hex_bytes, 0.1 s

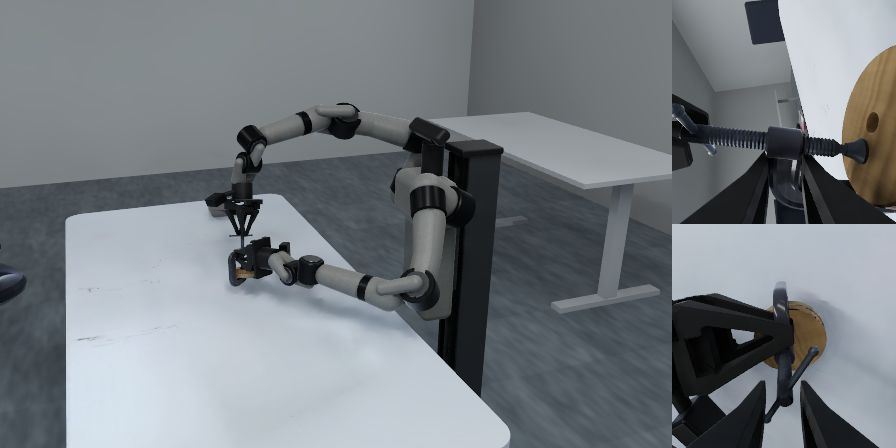R -254 659 1741, -1 96 -27, -73 18 65, 21. L -263 713 1712, -81 13 57, 5 99 -16, 20. Base. Camera 823, 0 34 94, 100 0 0

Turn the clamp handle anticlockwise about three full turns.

8077F980D819803649FFF800800800800800800FFF800800800
